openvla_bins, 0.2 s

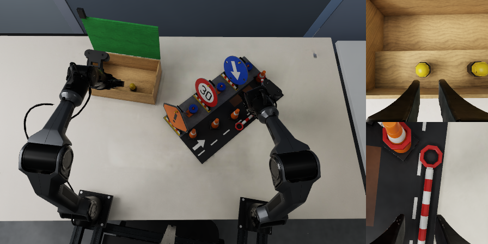R 288 -50 971, 22 7 97, 69 69 -21, 30. L -285 -154 917, 4 -13 99, 99 16 -2, 21. Camera 970, 1 -30 -95

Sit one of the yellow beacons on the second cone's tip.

126 133 129 129 130 132 79 125 128 131 128 128 128 50
